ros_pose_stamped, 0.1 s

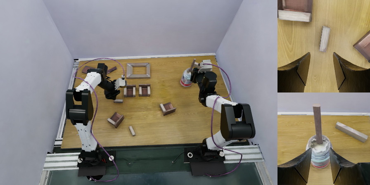R 458 -304 184, 99 2 -13, 2 -100 1, 34. L 376 206 76, 3 -52 -85, -100 -9 2, 44. Camera -171 49 970, 53 0 -85, -4 -100 -2
right_pose: {position: {x: 0.4581, y: -0.3038, z: 0.1841}, orientation: {x: -0.753, y: -0.011, z: -0.658, w: 0.004}}
right_gripper: {position: 0.0339}
left_pose: {position: {x: 0.3761, y: 0.2062, z: 0.0760}, orientation: {x: 0.711, y: -0.649, z: 0.195, w: 0.189}}
left_gripper: {position: 0.0438}

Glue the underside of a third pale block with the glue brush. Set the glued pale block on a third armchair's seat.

right_pose: {position: {x: 0.4638, y: -0.3010, z: 0.2117}, orientation: {x: -0.730, y: -0.013, z: -0.684, w: 0.010}}
right_gripper: {position: 0.0345}
left_gripper: {position: 0.0440}
